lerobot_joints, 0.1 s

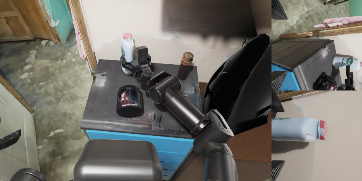R joints -62 -16 63 -72 -62 16 -24, 735 42 141, 89 37 -26, 38 -93 -3, 99. L joints 26 24 75 -151 8 72 -87, 266 439 195, 76 -32 -57, -39 -92 1, 103. Camera 0 -48 867, 57 5 -82, 10 -100 0
{"right_j1.pos": -62.0, "right_j2.pos": -16.5, "right_j3.pos": 62.9, "right_j4.pos": -71.7, "right_j5.pos": -61.6, "right_j6.pos": 15.7, "right_j7.pos": -24.2, "right_grip.pos": 96, "left_j1.pos": 25.8, "left_j2.pos": 24.0, "left_j3.pos": 75.2, "left_j4.pos": -151.3, "left_j5.pos": 7.7, "left_j6.pos": 72.4, "left_j7.pos": -87.3, "left_grip.pos": 100}

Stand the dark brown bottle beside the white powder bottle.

{"right_j1.pos": -57.1, "right_j2.pos": -21.5, "right_j3.pos": 62.1, "right_j4.pos": -84.5, "right_j5.pos": -61.3, "right_j6.pos": 17.4, "right_j7.pos": -34.9, "right_grip.pos": 96, "left_j1.pos": 25.8, "left_j2.pos": 24.0, "left_j3.pos": 75.2, "left_j4.pos": -151.3, "left_j5.pos": 7.7, "left_j6.pos": 72.4, "left_j7.pos": -87.3, "left_grip.pos": 100}
